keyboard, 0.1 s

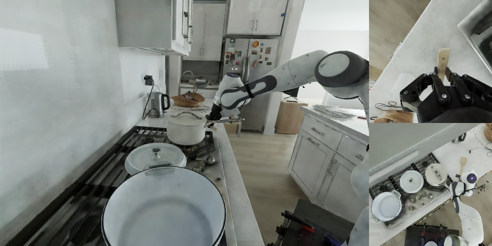R 179 378 978, -21 94 28, -82 -1 -57, 23. Camera 426, 1 35 94, 100 -3 0

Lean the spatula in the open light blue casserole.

> d5 r23 s1 x23
